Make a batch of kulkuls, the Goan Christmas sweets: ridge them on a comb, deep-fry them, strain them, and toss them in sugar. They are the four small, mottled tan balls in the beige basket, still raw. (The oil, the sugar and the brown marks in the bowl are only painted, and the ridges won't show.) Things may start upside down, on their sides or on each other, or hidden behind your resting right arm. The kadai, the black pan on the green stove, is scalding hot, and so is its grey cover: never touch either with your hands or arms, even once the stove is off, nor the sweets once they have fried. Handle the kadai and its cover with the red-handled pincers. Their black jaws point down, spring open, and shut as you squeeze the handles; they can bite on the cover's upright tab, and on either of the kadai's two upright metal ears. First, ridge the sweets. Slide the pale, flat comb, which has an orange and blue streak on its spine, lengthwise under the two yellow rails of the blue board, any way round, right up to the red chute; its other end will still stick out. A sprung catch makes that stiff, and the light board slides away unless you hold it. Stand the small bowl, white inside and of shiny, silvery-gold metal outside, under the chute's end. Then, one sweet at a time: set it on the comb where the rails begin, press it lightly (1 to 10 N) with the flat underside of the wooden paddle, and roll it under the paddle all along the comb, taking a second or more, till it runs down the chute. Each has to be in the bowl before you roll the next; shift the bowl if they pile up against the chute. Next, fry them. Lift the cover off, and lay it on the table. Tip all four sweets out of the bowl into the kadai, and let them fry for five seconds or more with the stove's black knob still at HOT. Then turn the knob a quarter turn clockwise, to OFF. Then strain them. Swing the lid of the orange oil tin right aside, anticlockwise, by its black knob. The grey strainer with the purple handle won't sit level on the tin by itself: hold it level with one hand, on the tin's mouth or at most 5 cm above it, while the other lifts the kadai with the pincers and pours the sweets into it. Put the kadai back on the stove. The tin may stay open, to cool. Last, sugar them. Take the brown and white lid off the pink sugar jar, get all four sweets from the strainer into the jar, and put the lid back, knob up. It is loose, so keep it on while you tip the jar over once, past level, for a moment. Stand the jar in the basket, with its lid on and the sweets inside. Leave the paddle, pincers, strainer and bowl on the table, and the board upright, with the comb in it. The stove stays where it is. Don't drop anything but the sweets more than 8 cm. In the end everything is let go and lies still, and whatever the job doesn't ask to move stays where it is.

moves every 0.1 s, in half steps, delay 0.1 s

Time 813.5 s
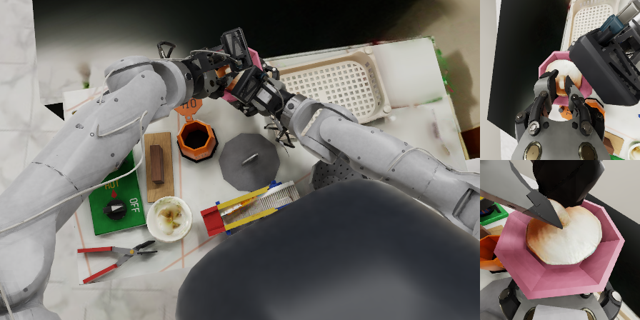C578 R498722343426527561556476579095e611691263 L498706338560564548533534412012e431630242

R499434502535496487490 L491456478531498486490
R497432501536498488490e509492505 L492456480531500486490
R497432503534498489490e509492505 L494458481531500486490e456524458
R496434499532496488490 L494460481531498486490e462530458
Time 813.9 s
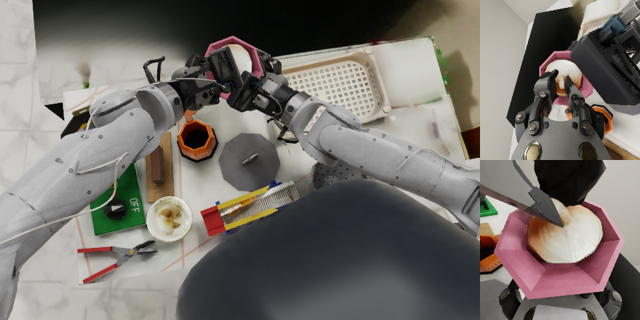C578 R498711344427519566551451571095e613688265 L497696334565545562538551423012e421630234

R496432499534496489490 L494458483531498484490
R496432499536496490490 L495460483531498484490
R496434499535496487490 L495462483531498484490
R497434497535496487490 L495464485531498486490
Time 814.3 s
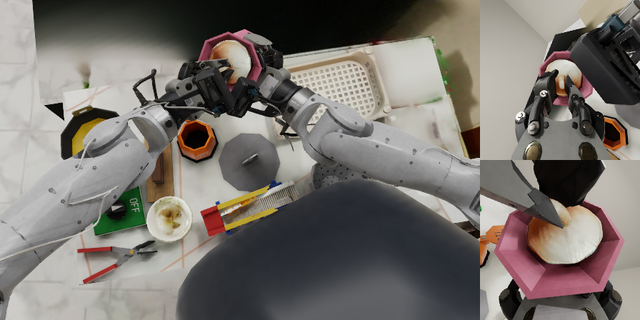C578 R498699344428510568545431557095e615685267 L496687331567521571545564438012e415635228

R495432496535496487490 L494464487531498486490
R495434496535496487490 L496464488531498486490
R496434494534496489490 L496464488531498486490
R496434494534496489490 L497464490533498486490
